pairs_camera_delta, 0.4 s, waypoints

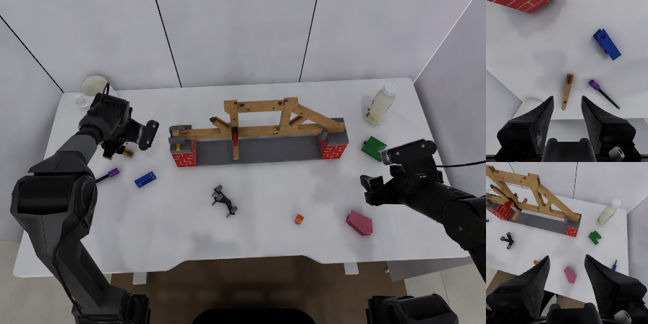R 278 29 627, -19 -22 96, 95 -29 12, 60. L -335 -59 854, -27 24 93, -26 91 -31, 48. Camera 834, -2 -44 -90

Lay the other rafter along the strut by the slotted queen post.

R: position x=+22 y=+5 z=-9 rotation rx=-0.9 ry=+3.1 rz=+7.9 grip=+1 | L: position x=-13 y=+3 z=+24 rotation rx=-4.1 ry=+0.4 rz=+7.1 grip=-1
